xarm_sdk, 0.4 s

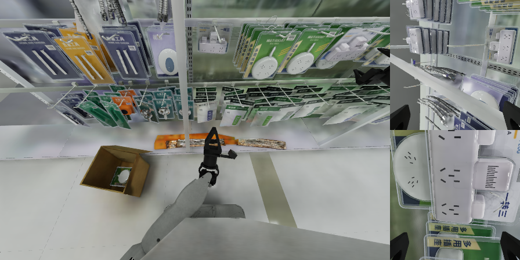R 700 -691 874, 99 15 -1, 1 1 100, 89. L 433 -23 727, 74 -11 66, 66 -9 -75, 89. Base. Camera 160 59 1164, 54 0 -84, 0 -100 0
right.set_servo_cartesian([700.3, -690.9, 873.6, 90.5, 0.4, 98.6])
right.set_gripper_position(842)
left.set_servo_cartesian([432.9, -22.8, 726.6, -48.3, 0.6, -98.3])
left.set_gripper_position(843)
base.move(0.0, 0.0, 0.0)

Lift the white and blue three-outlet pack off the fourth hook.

right.set_servo_cartesian([728.2, -686.7, 871.7, 90.4, -0.1, 98.6])
left.set_servo_cartesian([433.0, -22.9, 726.5, -48.3, 0.6, -98.3])
left.set_gripper_position(849)
